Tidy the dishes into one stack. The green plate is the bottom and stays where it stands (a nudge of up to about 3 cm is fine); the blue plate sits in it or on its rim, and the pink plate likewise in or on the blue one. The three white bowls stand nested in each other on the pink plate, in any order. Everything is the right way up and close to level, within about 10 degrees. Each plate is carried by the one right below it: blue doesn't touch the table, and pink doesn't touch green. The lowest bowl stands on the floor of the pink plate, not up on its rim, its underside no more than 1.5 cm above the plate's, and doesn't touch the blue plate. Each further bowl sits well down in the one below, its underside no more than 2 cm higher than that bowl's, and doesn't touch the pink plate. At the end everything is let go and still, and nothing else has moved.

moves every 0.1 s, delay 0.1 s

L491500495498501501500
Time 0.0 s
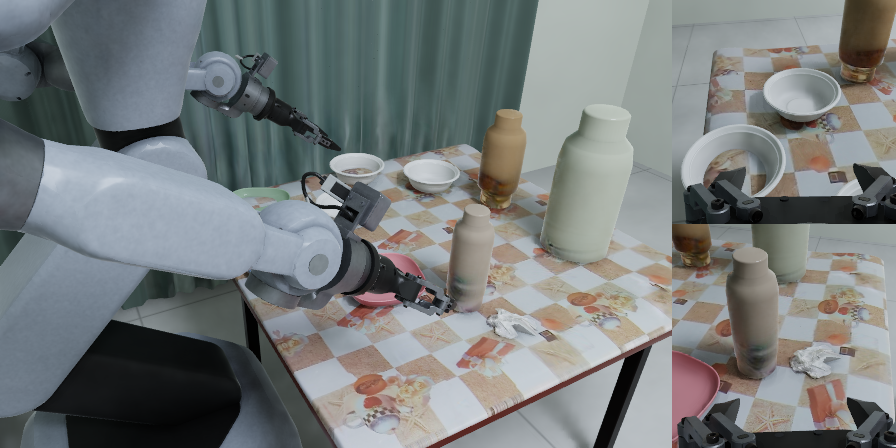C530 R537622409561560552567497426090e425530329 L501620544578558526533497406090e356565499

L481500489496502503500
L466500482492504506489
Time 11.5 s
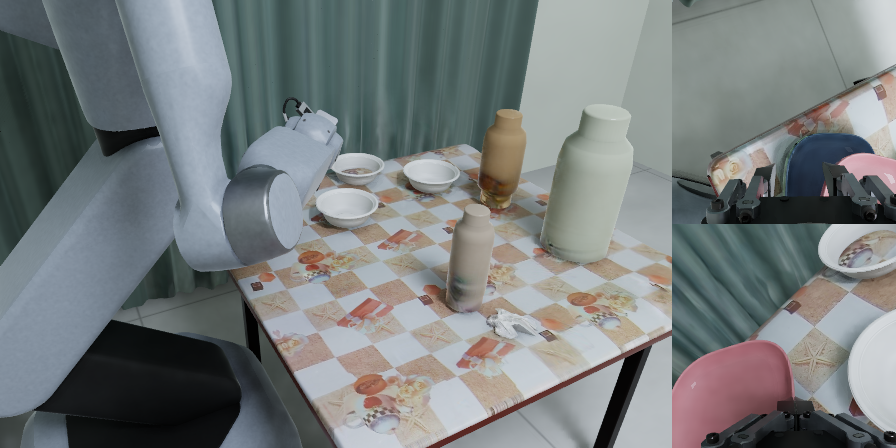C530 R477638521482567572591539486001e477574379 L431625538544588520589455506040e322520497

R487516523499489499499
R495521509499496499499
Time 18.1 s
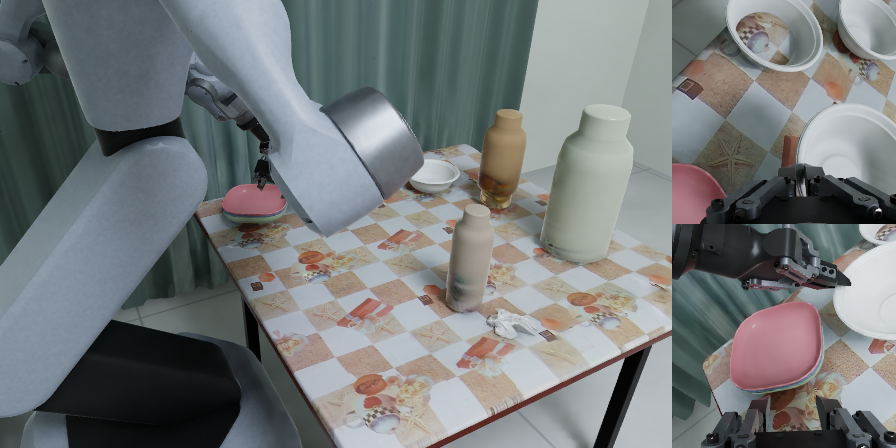C530 R470625493474568568592538497039e503548357 L487632530559578522575456451008e353562512

L436504512499499500494
L436504511498499500494
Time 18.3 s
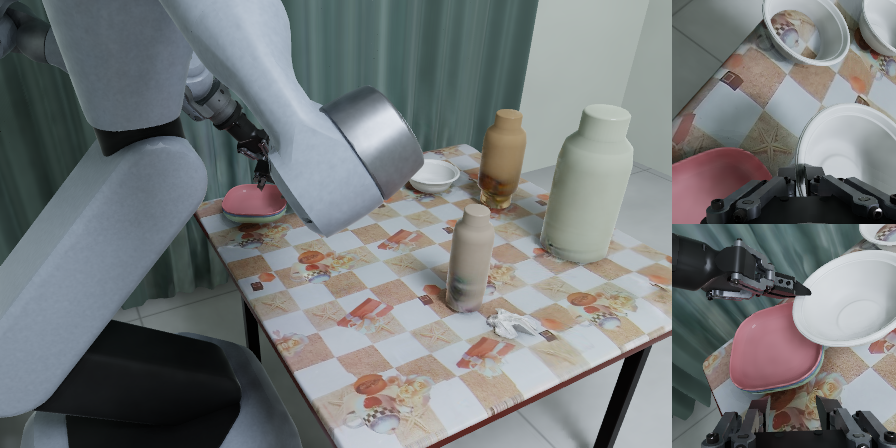C530 R470625493474568568592538497039e503548357 L472632532560577521575454452008e340549514

L435505512498500500494
L445508511e473455495
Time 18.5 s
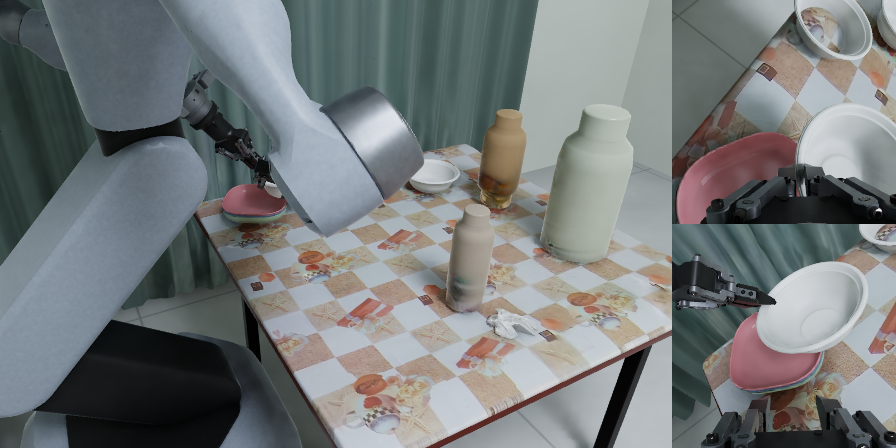C530 R470625493474568568592538497039e503548357 L459633534561577519575453453008e332538514

L454513510e483469492
L474519506
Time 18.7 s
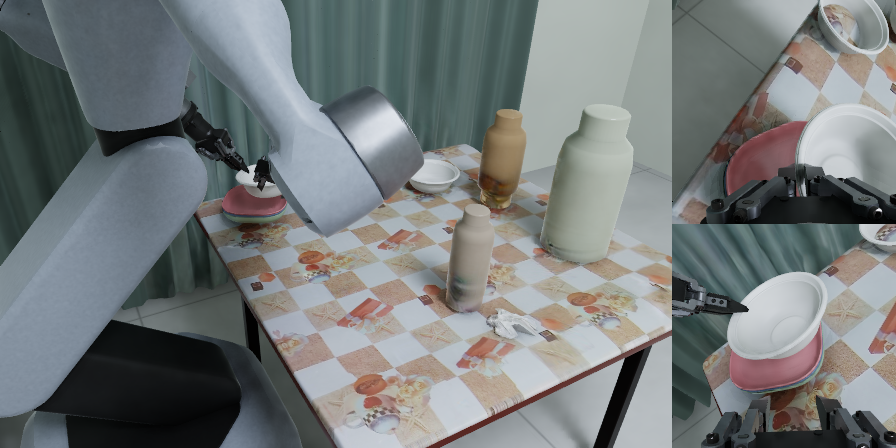C530 R470625493474568568592538497039e503548357 L451634535561577519574452453008e328530514

L488524504
L498519501
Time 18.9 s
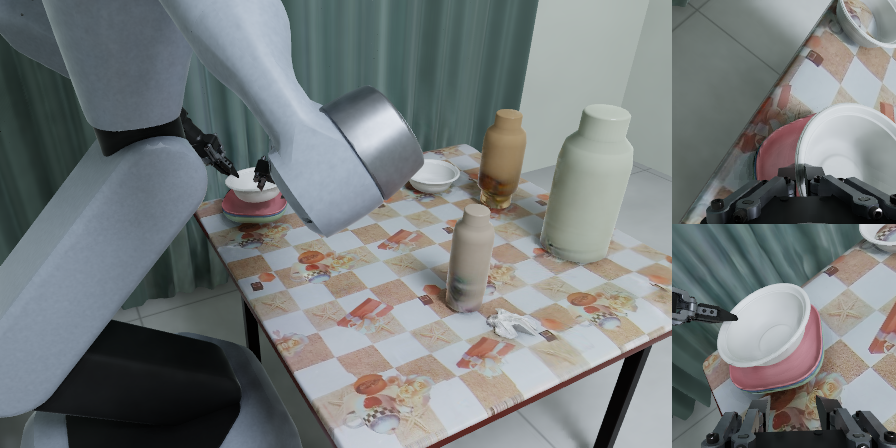C530 R470625493474568568592538497039e503548357 L445638537561577519575453453008e326528513

L499514501
L501506500500499500514
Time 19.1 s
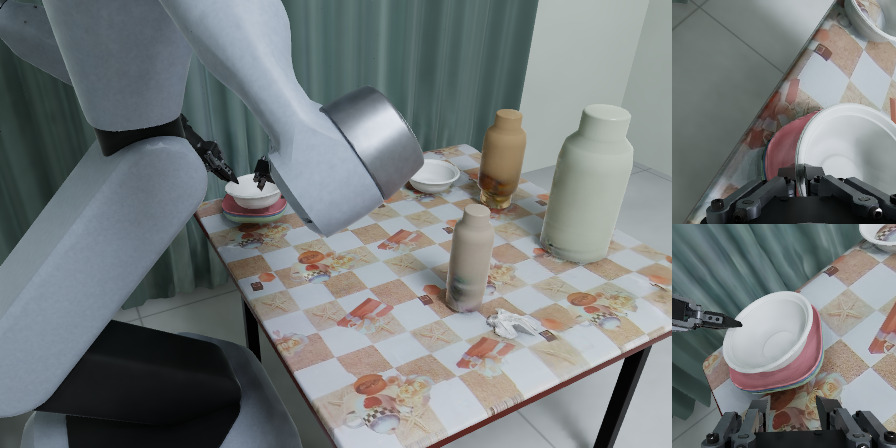C530 R470625493474568568592538497039e503548357 L444641537560577519575453453008e327529512

L501502500500499500510
L498494499500500500515
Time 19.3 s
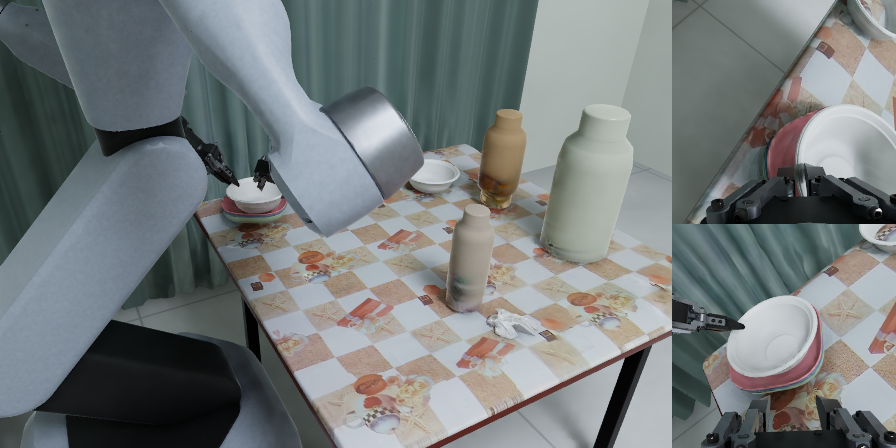C530 R470625493474568568592538497039e503548357 L445643537560577519575453453013e327530512

L496489498500500500508
L496492499500500500505
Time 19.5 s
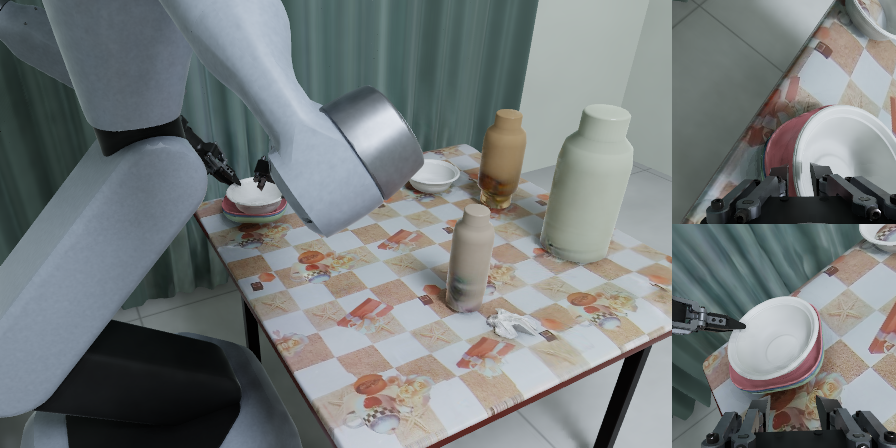C530 R470625493474568568592538497039e503548357 L445642536560577519575453453019e327530512

L499497501
L500499502
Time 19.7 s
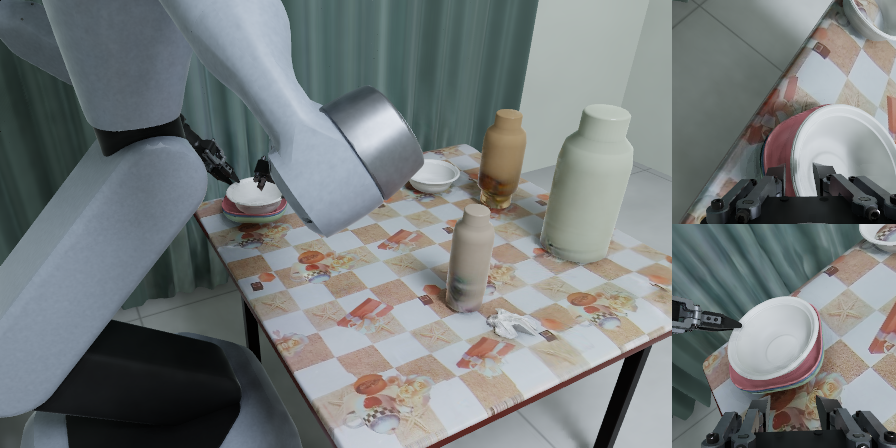C530 R470625493474568568592538497039e503548357 L444640536560577519575453453023e326528512

hold
hold
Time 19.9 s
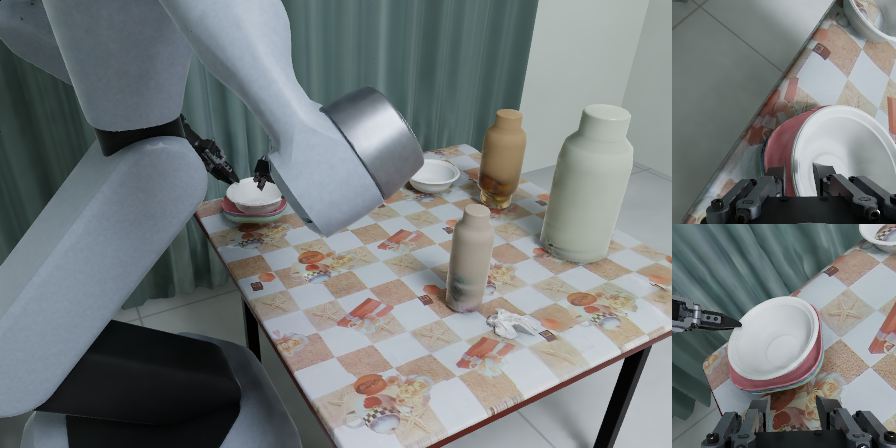C530 R470625493474568568592538497039e503548357 L444640536560577519575453453023e326528512

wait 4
L496491499
L493481499
L509478510
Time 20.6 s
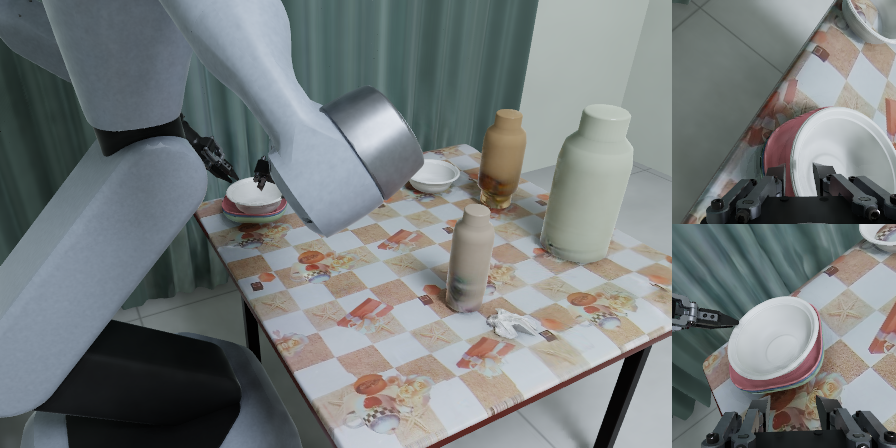C530 R470625493474568568592538497039e503548357 L443637536560577519575453454023e325526512

L526479522
L542485533502500499507
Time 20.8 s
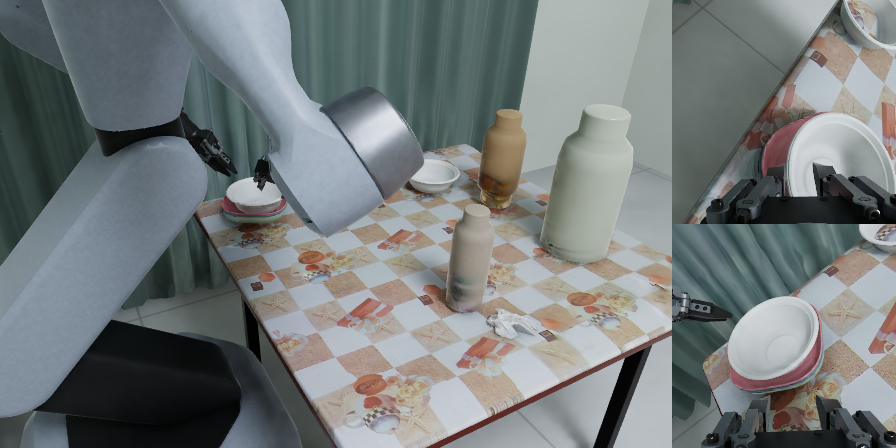C530 R470625493474568568592538497039e503548357 L444634538560578519576453454023e325525514

L547493536503500500507
L549497537503500500508
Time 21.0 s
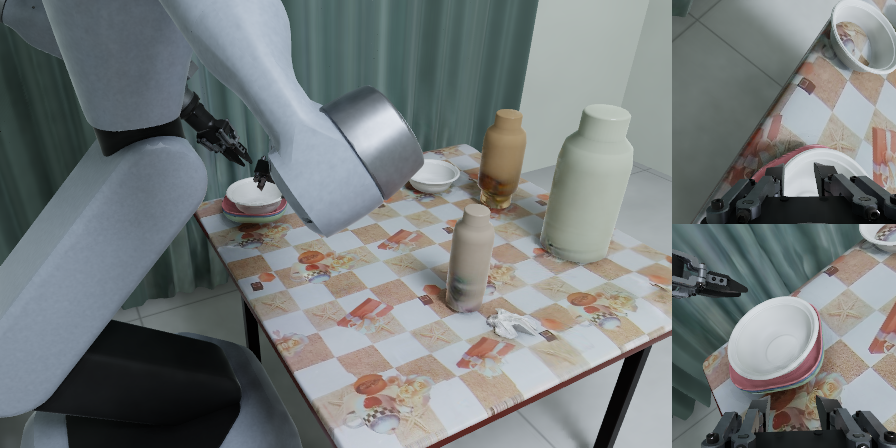C530 R470625493474568568592538497039e503548357 L453631545559578520576454454027e329531518

L548498536e534542517
L547499536501501500506e537540516
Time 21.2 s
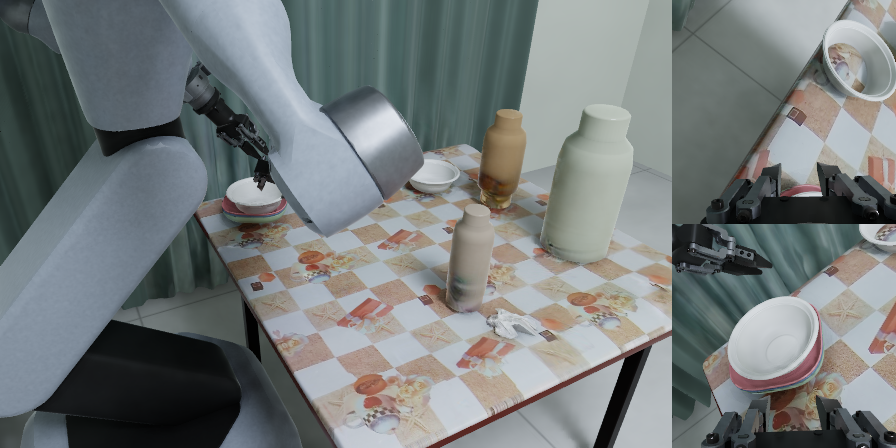C530 R470625493474568568592538497039e503548357 L462631552559578521576455453032e335539522

L547499537502500501500
L547499536502500501505
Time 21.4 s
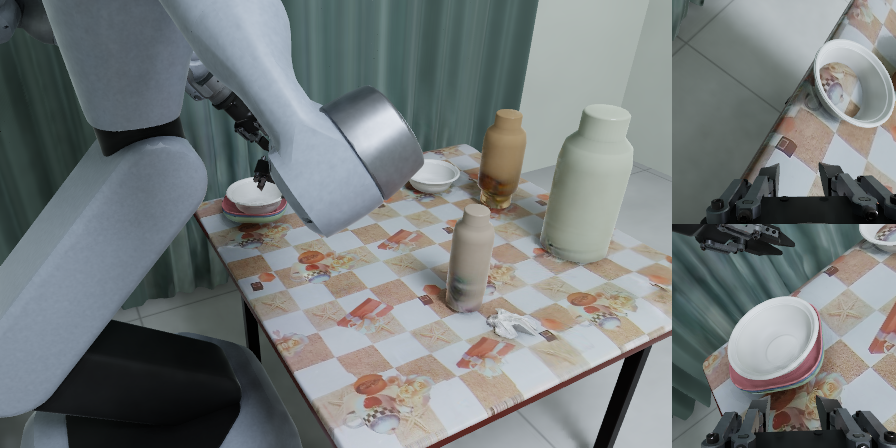C530 R470625493474568568592538497039e503548357 L469631557559578521576455452034e340545524

L546499534
L537500529
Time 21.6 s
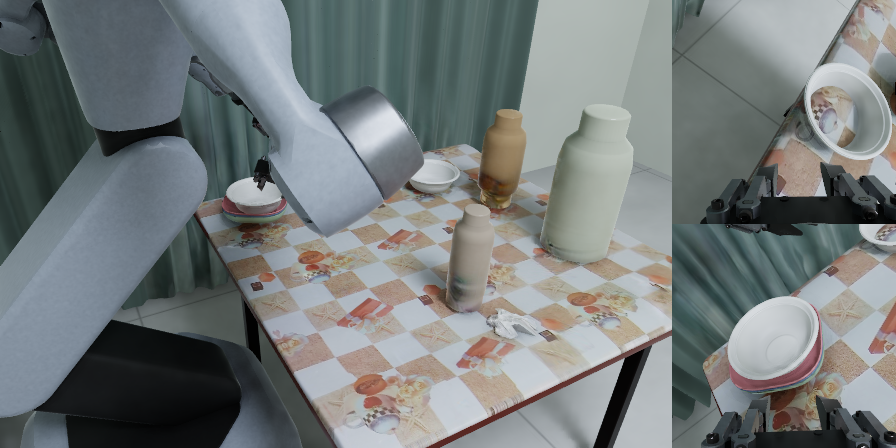C530 R470625493474568568592538497039e503548357 L480630566559578522576456452037e351553529

L529500524501500500500
L514502511e515502515
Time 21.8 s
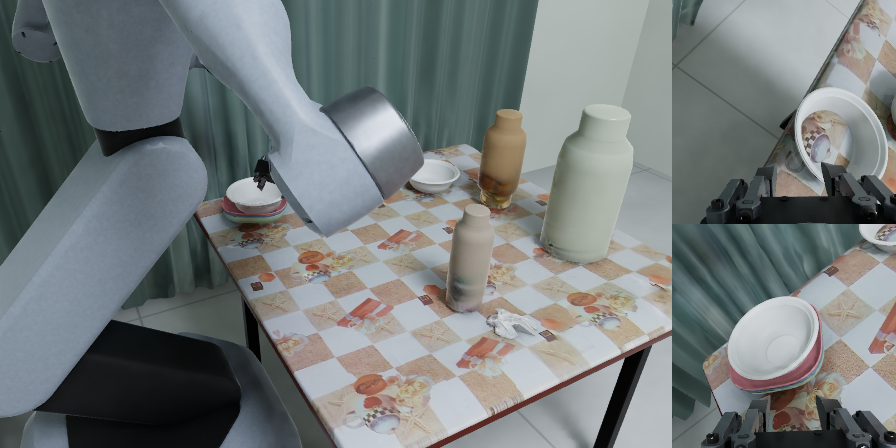C530 R470625493474568568592538497039e503548357 L486630571559578522576456452038e356556532

L505502503e505497510
L499503500
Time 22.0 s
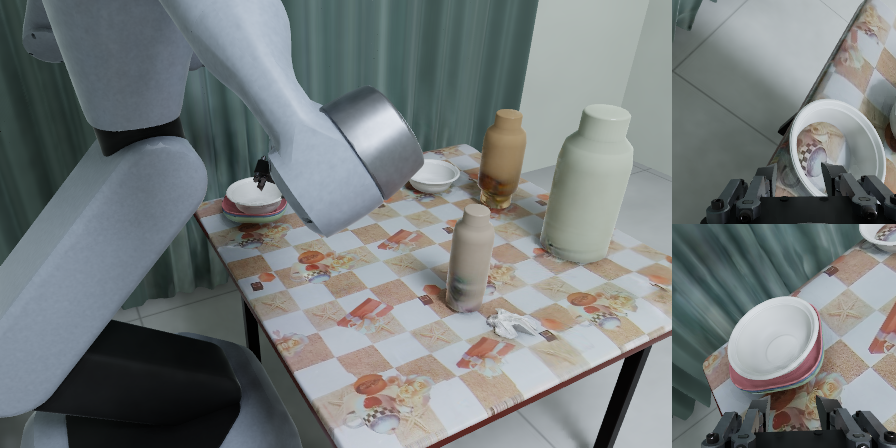C530 R470625493474568568592538497039e503548357 L490630574559578523576456451038e360557535

hold
hold
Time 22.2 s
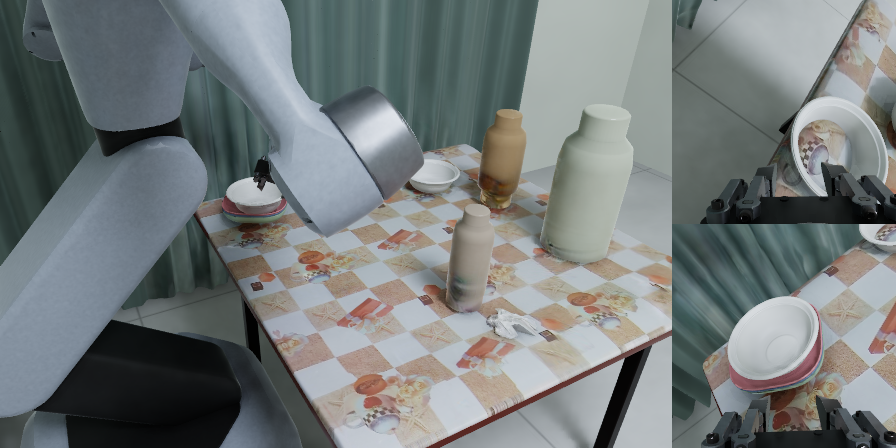C530 R470625493474568568592538497039e503548357 L490630574559578522576457451038e360556536

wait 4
L506508502
L512516505
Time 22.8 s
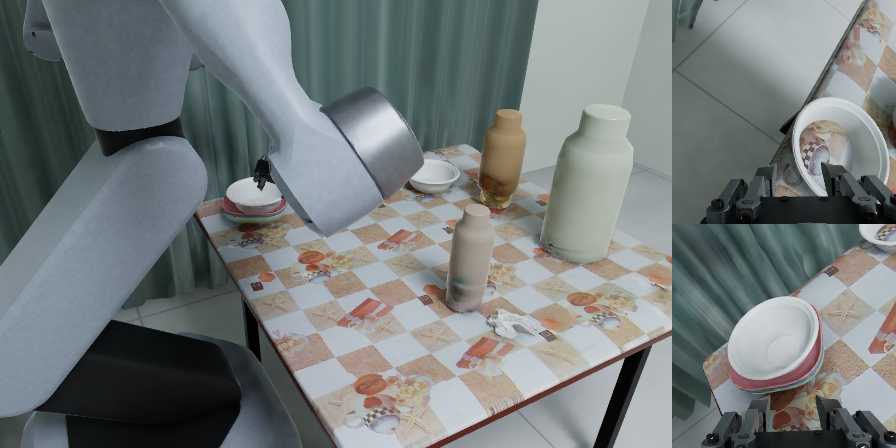C530 R470625493474568568592538497039e503548357 L490631574559578522576457451038e360556536

L517525508
L521530509
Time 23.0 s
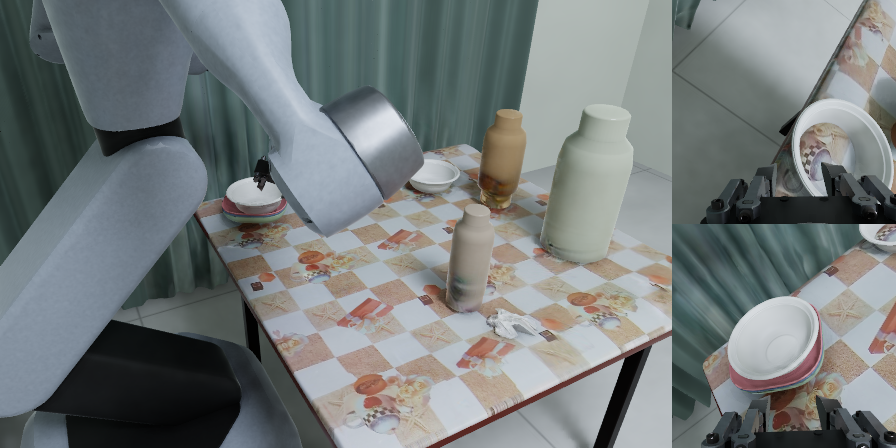C530 R470625493474568568592538497039e503548357 L493634575559578522576457451038e364558537

L519529508500499501495e525509507
L517524506500499501495e522507507
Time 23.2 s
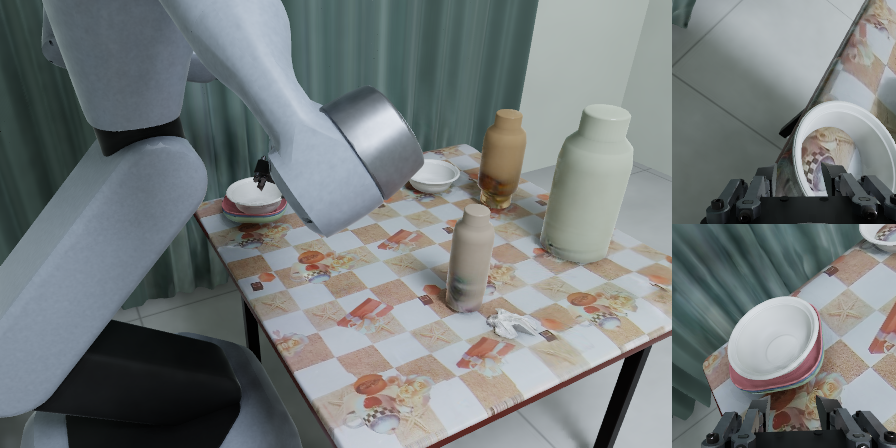C530 R470625493474568568592538497039e503548357 L497640577559578523576457451038e368561537

L512517504500500500494
L508512504
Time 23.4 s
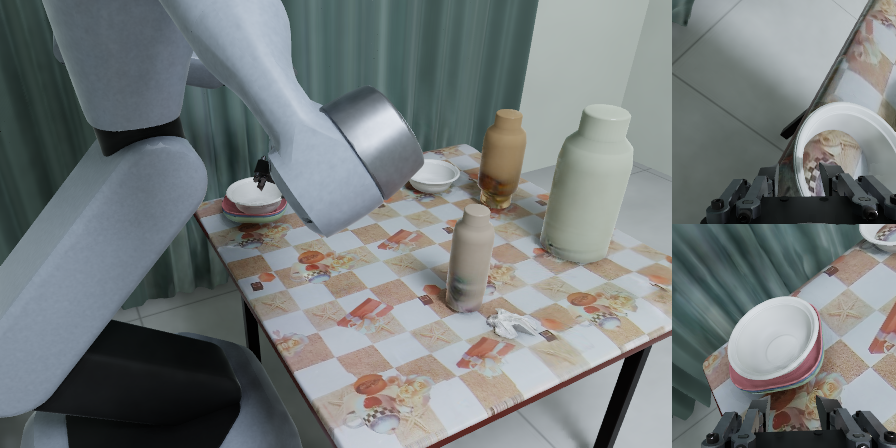C530 R470625493474568568592538497039e503548357 L500644579558578523576457451034e372562539

L504508501500500500467
L503504500500500500469
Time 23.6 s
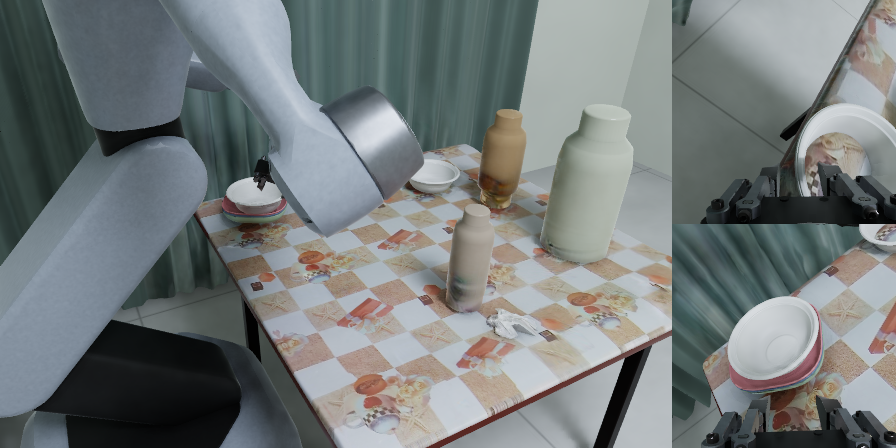C530 R470625493474568568592538497039e503548357 L501646579558578523576457452026e374563539

L502502499500500500480
L501501499500500500494
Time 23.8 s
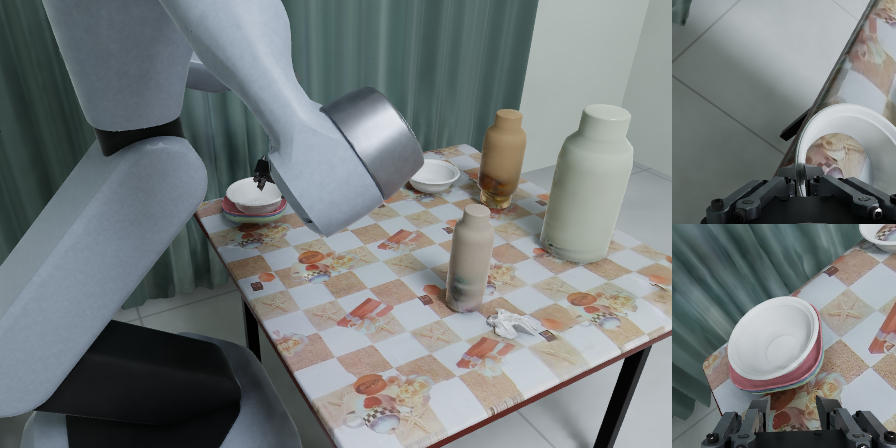C530 R470625493474568568592538497039e503548357 L502647579558578523576457451007e375563539

L500494499500500500494
L500487499500500500494
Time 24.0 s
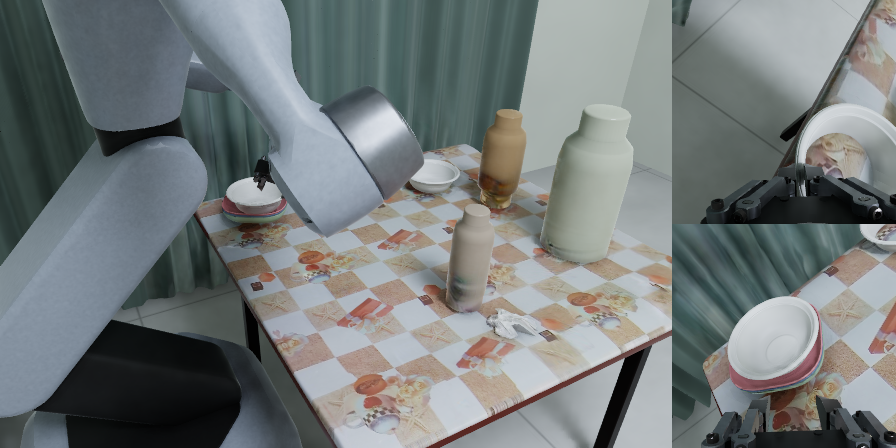C530 R470625493474568568592538497039e503548357 L502647579558578523576457452007e375563539

L500476499e494492509
L500468500e493489512
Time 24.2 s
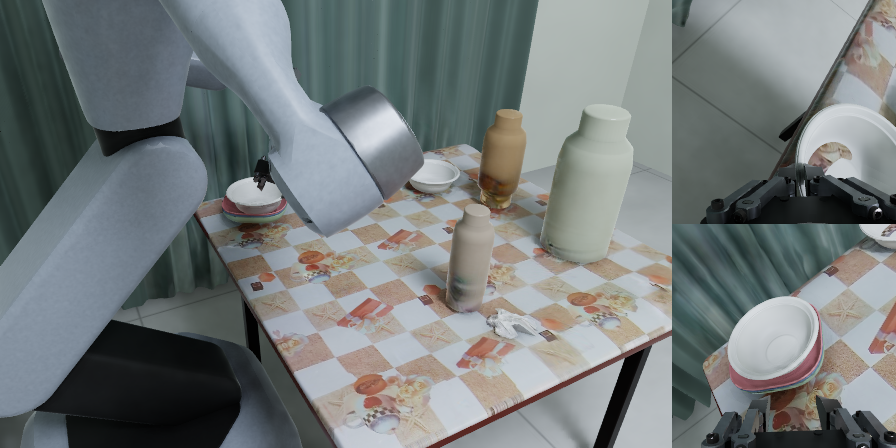C530 R470625493474568568592538497039e503548357 L502644579558578523576457452007e374562539

L501463500
L502461498
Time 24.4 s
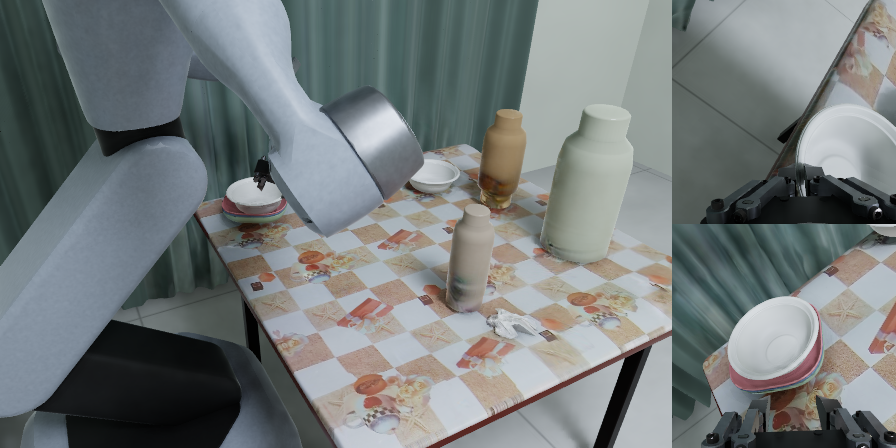C530 R470625493474568568592538497039e503548357 L502639580558578523577457452007e373560541

L501476499
L502490500
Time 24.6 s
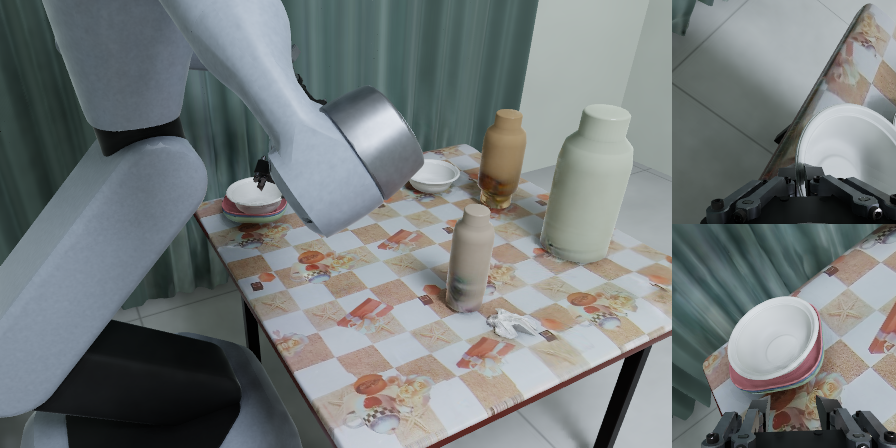C530 R470625493474568568592538497039e503548357 L502630579558578523576457452007e371559543

hold
hold
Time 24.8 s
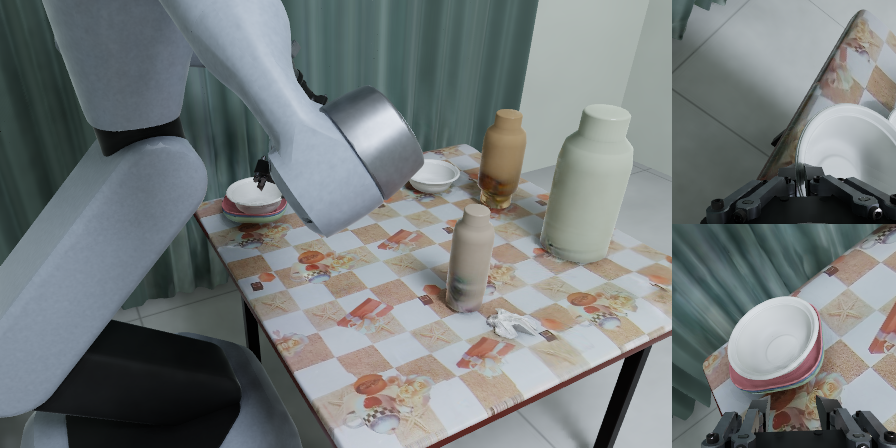C530 R470625493474568568592538497039e503548357 L502629579559578523576457452007e371558543

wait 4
L489500492500503500494
L479500484500506500494
L464500474500511501494
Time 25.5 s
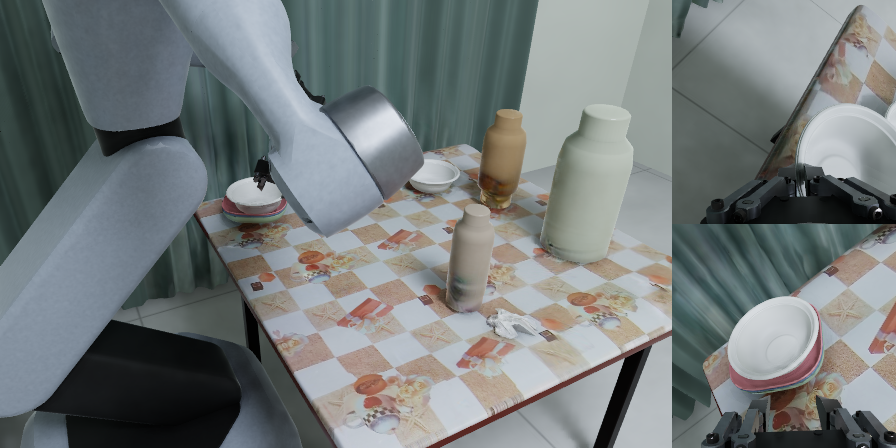C530 R470625493474568568592538497039e503548357 L500629577559578521575457450007e368556543

L455499466500514501494e456457512
L448499463500515501494e454448513
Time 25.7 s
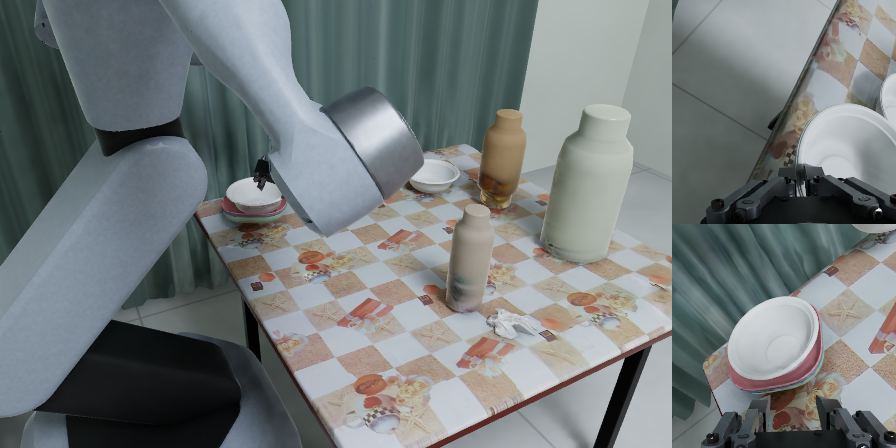C530 R470625493474568568592538497039e503548357 L492629571561578516570457443007e360550545

L447499461500515500494
L446499461500515500494
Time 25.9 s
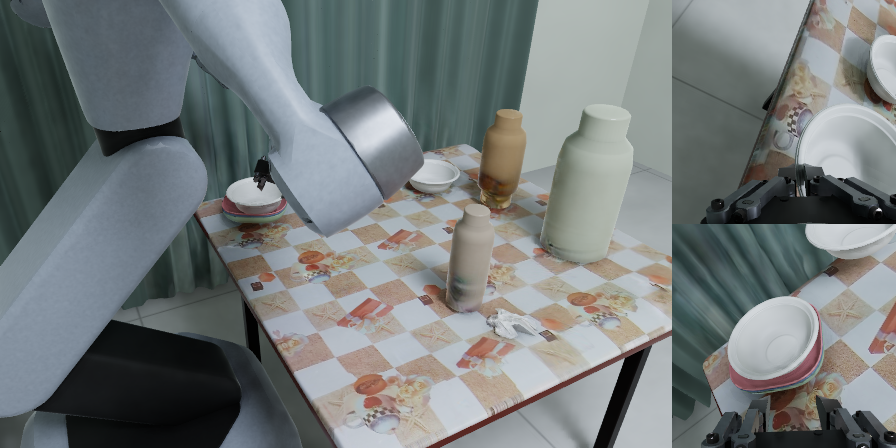C530 R470625493474568568592538497039e503548357 L482629564562578509564457436007e352539547

L446500461499515501494
L447500462499514501494
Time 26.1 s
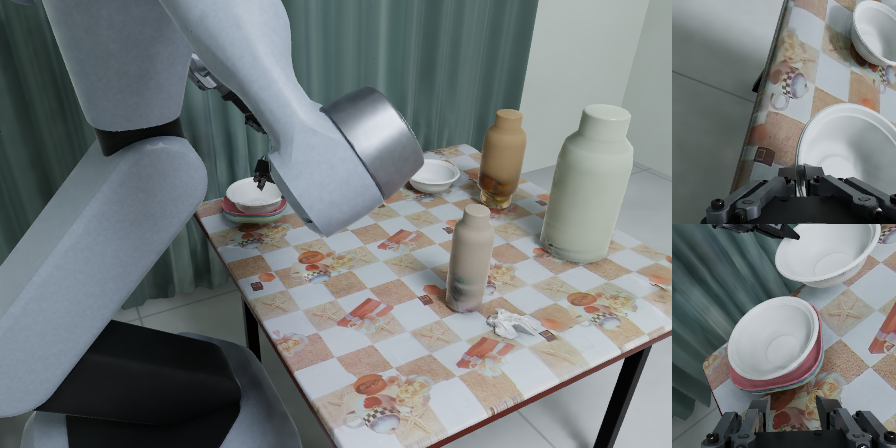C530 R470625493474568568592538497039e503548357 L474629558563578504558457431007e346531548

L447500462500514501494
L459508470500511501494
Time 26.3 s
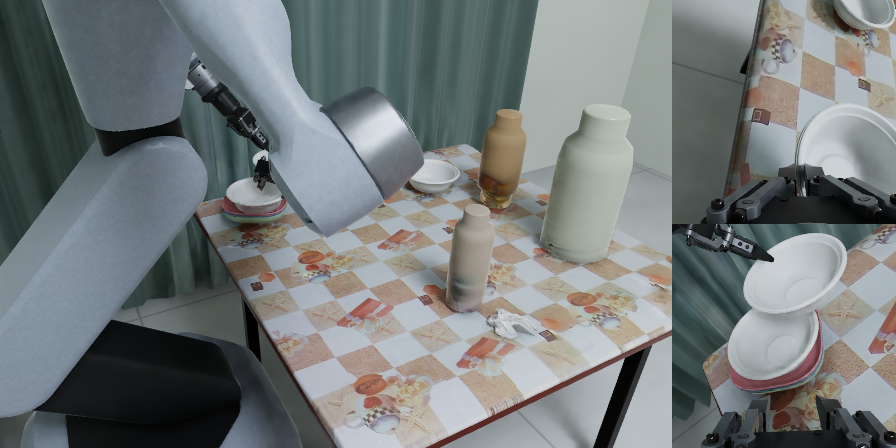C530 R470625493474568568592538497039e503548357 L461628548563578496549456424007e340519549

L471515479499508501494e493491495
L486521491500504500494e498508494
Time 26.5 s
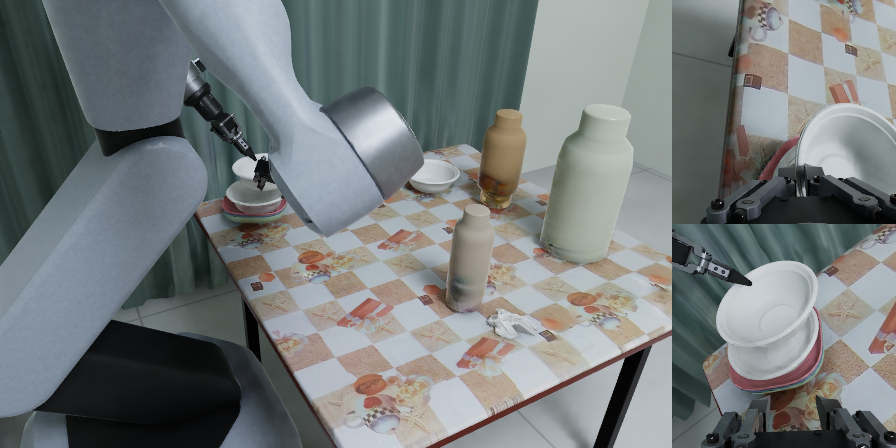C530 R470625493474568568592538497039e503548357 L455629543562578492544457422007e338514549

L493525498
L500519501
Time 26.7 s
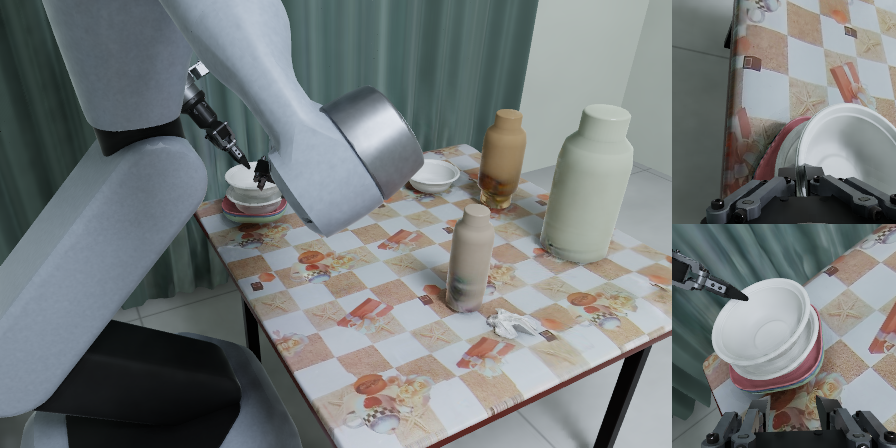C530 R470625493474568568592538497039e503548357 L451635541561578490542457420007e338515548

L501514501
L502506500500500500514
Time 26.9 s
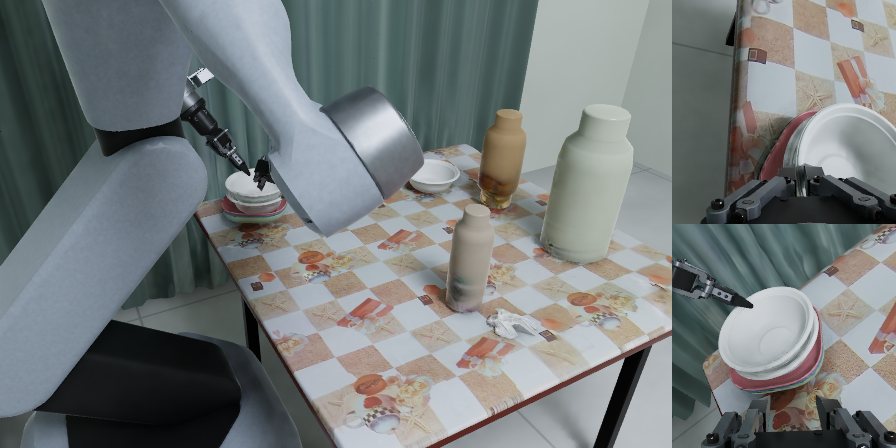C530 R470625493474568568592538497039e503548357 L451638541561578490542457420007e338518547

L501500499500500500510
L498493500500500500515
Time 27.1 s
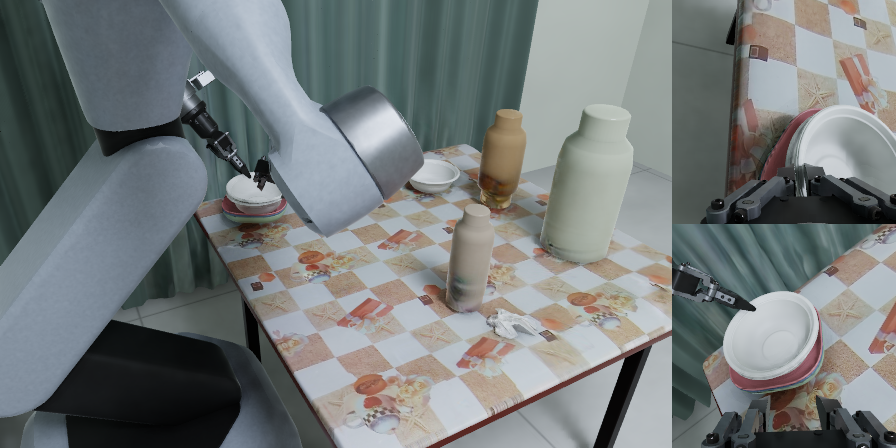C530 R470625493474568568592538497039e503548357 L451639541561578490542457420008e339519547

L495488500500500500508
L497491501500500500505
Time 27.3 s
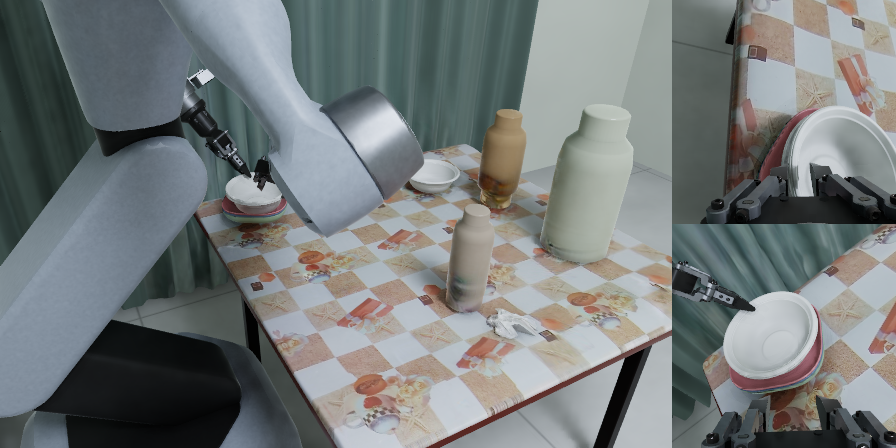C530 R470625493474568568592538497039e503548357 L451638541561578489542457420020e338518547

L499496500
hold
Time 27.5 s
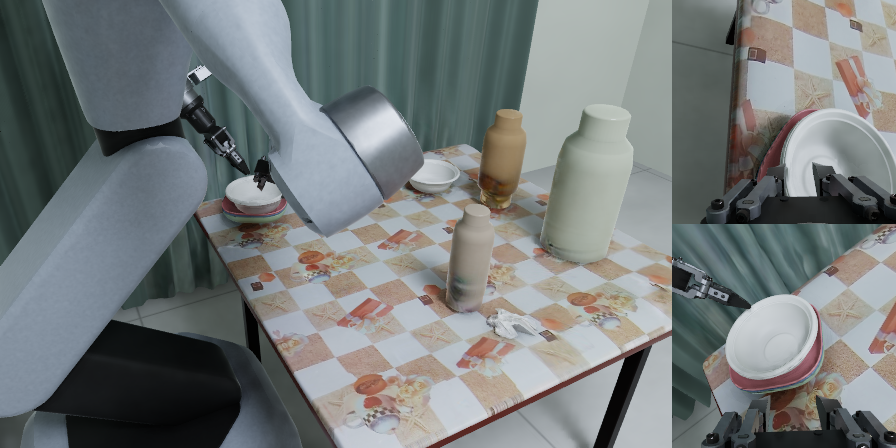C530 R470625493474568568592538497039e503548357 L450636541561579489542457420023e338516547

hold
hold
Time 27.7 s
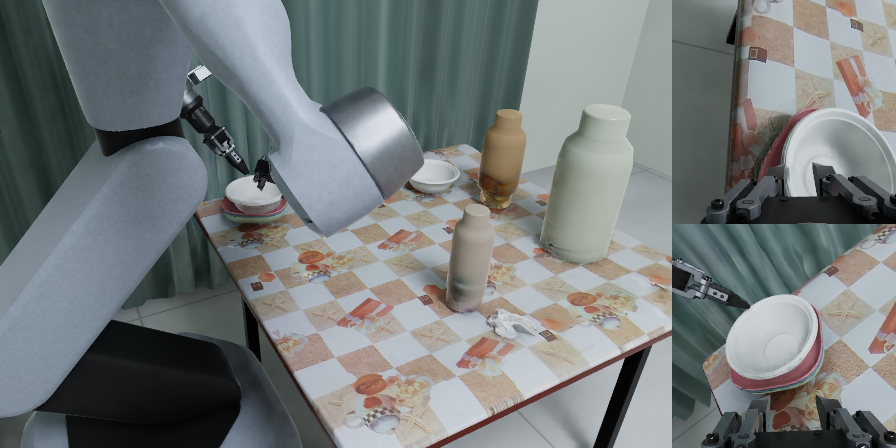C530 R470625493474568568592538497039e503548357 L450636541561579489542457420023e338516547

hold
L498489502
L494478503
L516477508500498499500
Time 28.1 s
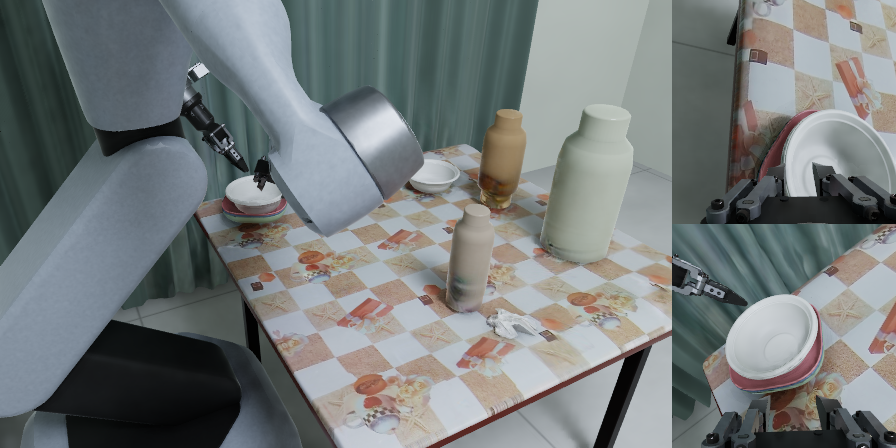C530 R470625493474568568592538497039e503548357 L449634541561579490542457420023e337513548

L539482512500496499500
L557489517501496499505
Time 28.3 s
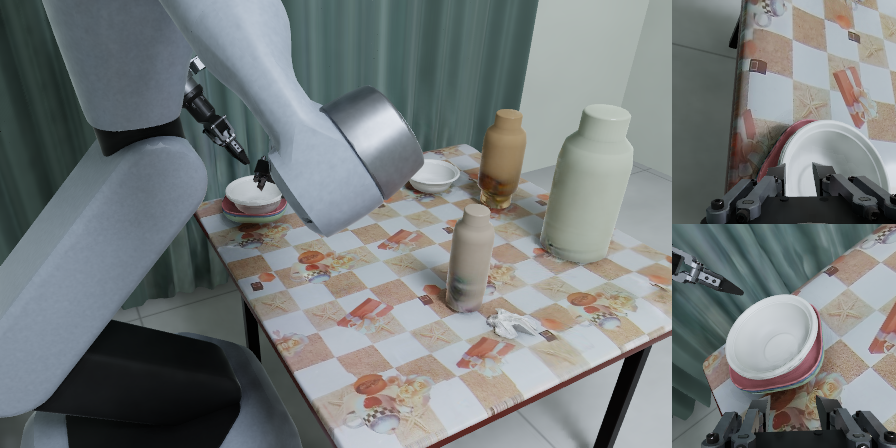C530 R470625493474568568592538497039e503548357 L450631542561579490544456421023e337511548

L560497517501496499505
L562501519501496499506e530553502
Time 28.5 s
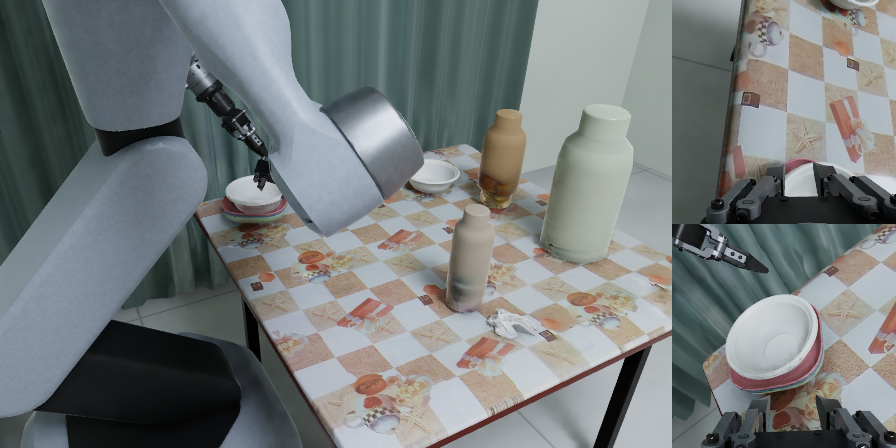C530 R470625493474568568592538497039e503548357 L461628546561579493546457423024e341517551

L561502519500495499500e534554500
L563500520500495499505
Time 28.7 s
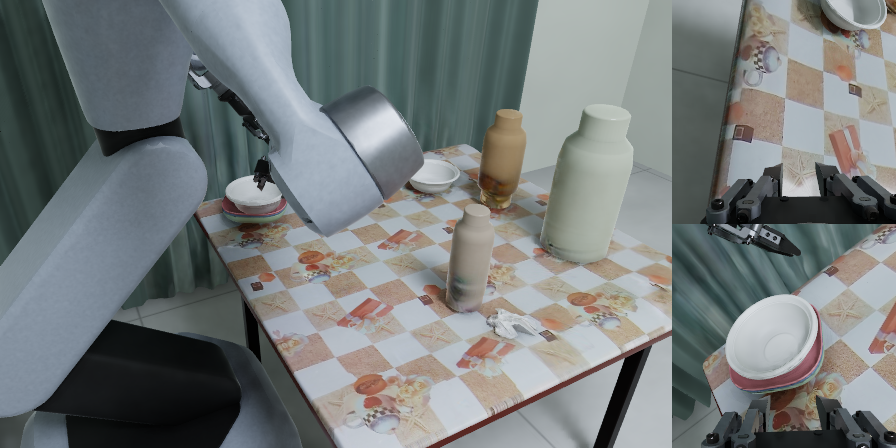C530 R470625493474568568592538497039e503548357 L476629551561579496549457424029e349530551

L562500520500495499500
L562501519500495499500
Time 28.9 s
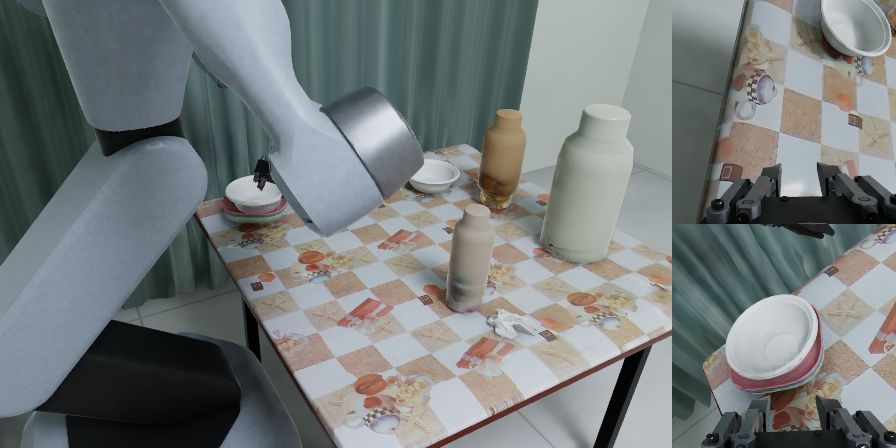C530 R470625493474568568592538497039e503548357 L485629554561579497551457425031e354538551

L561502519500495499500e553529508
L561501519500495499505e556521512
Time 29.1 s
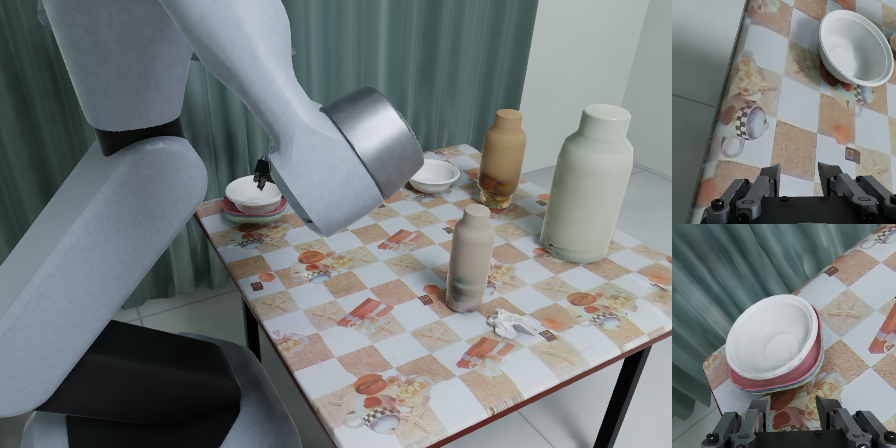C530 R470625493474568568592538497039e503548357 L497629558562579500554457427032e363547550

L560502521501496500505
L560503518501496500506
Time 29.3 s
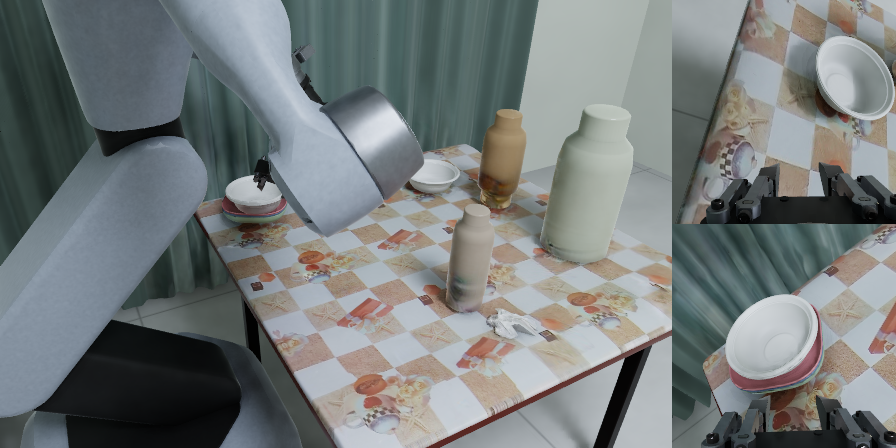C530 R470625493474568568592538497039e503548357 L512629563562578502557457430035e377553553

L559502519501495500500
L548502515500496500500e549502508
